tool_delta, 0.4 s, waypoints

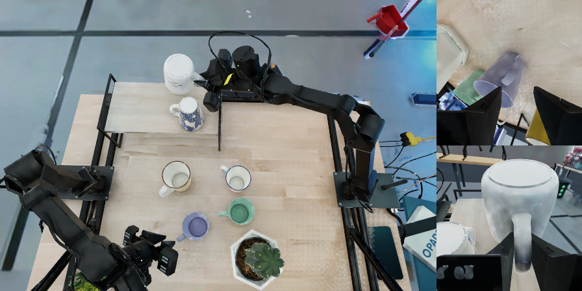R -68 634 467, -90 32 30, 28 -13 95, 14. L -157 777 -5, 52 81 27, -83 40 39, 35. Camera 899, -1 93 36, 100 1 0

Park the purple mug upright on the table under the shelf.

R496499499502495504486 L508498500499493516501
